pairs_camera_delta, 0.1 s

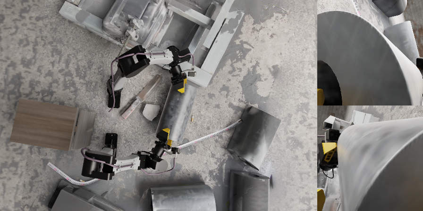R 56 154 1045, 53 -78 33, 19 49 85, 87. L 139 -93 1079, 39 90 18, -24 29 -92, 87. Camera 1188, 0 -10 -100

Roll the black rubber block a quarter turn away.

R: position x=+1 y=-2 z=+5 rotation rx=-0.5 ry=-1.7 rz=+1.2 grip=-15 | L: position x=-2 y=+8 z=-11 rotation rx=-0.6 ry=-0.4 rz=+0.6 grip=-16
